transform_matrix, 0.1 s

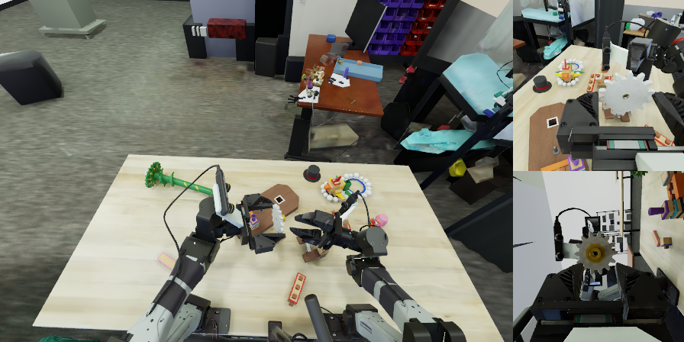R 235 -45 255, 25 97 8, -7 10 -99, 54. L 241 16 273, 27 -96 -10, -96 -27 2, 90. Camera -58 76 865, 63 1 -78, 4 -100 2
right matrix: 0.967 -0.066 0.246 0.235 -0.239 0.096 0.966 -0.045 -0.087 -0.993 0.077 0.255; gripper: 0.054
left matrix: 0.049 -0.962 0.267 0.241 -0.092 -0.270 -0.958 0.016 0.995 0.023 -0.102 0.273; gripper: 0.090

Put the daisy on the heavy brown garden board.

right matrix: 0.967 -0.066 0.248 0.238 -0.241 0.098 0.966 -0.046 -0.087 -0.993 0.079 0.257; gripper: 0.052
left matrix: 0.027 -0.963 0.269 0.240 -0.085 -0.271 -0.959 0.015 0.996 0.003 -0.089 0.277; gripper: 0.050
